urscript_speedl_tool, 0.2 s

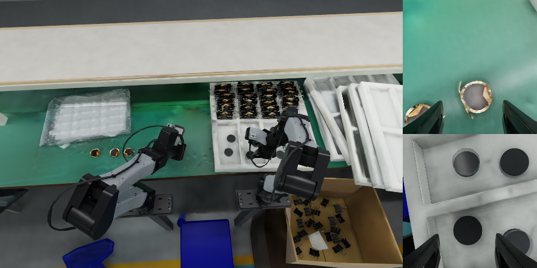R 217 837 386, -49 87 5, 18 5 98, 55. L -109 863 419, 20 78 59, 95 0 -32, 60. Camera 918, 0 88 48, 100 0 0

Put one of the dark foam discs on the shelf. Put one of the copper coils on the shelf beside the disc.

speedl(in_tool([-0.019, -0.001, 0.022, -0.03, 0.02, 0.05]), a=5) # right
rq_move(127) # right
speedl(in_tool([-0.016, -0.004, 0.018, 0.00, 0.00, 0.00]), a=5) # left
rq_move(104) # left
